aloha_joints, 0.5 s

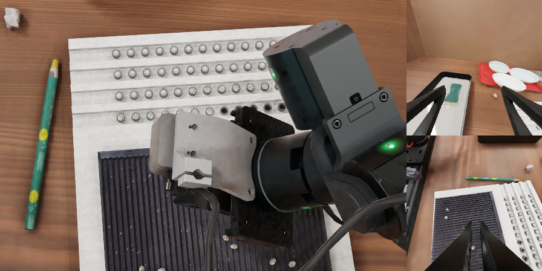R joints 32 77 31 -16 -33 -48, 183 -28 62, 4 66 -75, 100 -4 2, 14. L joints 5 2 1 -5 3 -5, 243 265 178, 100 5 -9, 6 -99 11, 95. Camera 4 8 730, 33 -7 -94, 1 -100 7
[0.082, 0.030, 0.024, -0.084, 0.046, -0.095, 1.00, 0.564, 1.346, 0.537, -0.286, -0.568, -0.840, 0.15]

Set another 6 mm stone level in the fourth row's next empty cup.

[0.082, 0.030, 0.024, -0.084, 0.046, -0.095, 1.00, 0.760, 1.187, 0.386, -0.179, -0.480, -0.595, 0.15]
